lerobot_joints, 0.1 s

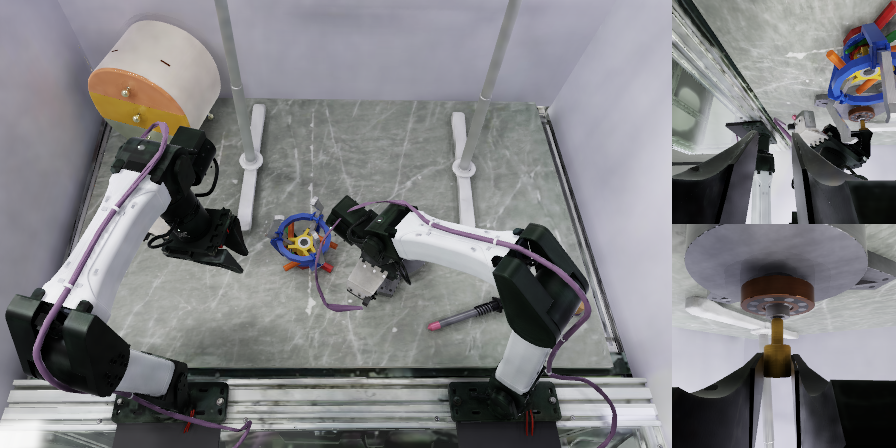R joints 49 102 68 -50 31 -102, 312 -122 96, 45 -26 -85, 51 86 1, 22. L joints -15 80 80 -91 12 -92, 194 182 209, -7 -21 -97, 97 -23 -2, 29. Camera -175 42 954, 51 -4 -86, -1 -100 4
{"right_j1.pos": 49.0, "right_j2.pos": 102.0, "right_j3.pos": 68.4, "right_j4.pos": -50.0, "right_j5.pos": 30.9, "right_j6.pos": -101.8, "right_grip.pos": 24, "left_j1.pos": -14.8, "left_j2.pos": 80.1, "left_j3.pos": 80.1, "left_j4.pos": -90.6, "left_j5.pos": 12.2, "left_j6.pos": -91.7, "left_grip.pos": 32}

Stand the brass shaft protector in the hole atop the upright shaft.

{"right_j1.pos": 49.1, "right_j2.pos": 102.3, "right_j3.pos": 67.5, "right_j4.pos": -48.8, "right_j5.pos": 30.9, "right_j6.pos": -102.1, "right_grip.pos": 0, "left_j1.pos": -14.8, "left_j2.pos": 80.1, "left_j3.pos": 80.1, "left_j4.pos": -90.6, "left_j5.pos": 12.2, "left_j6.pos": -91.7, "left_grip.pos": 33}
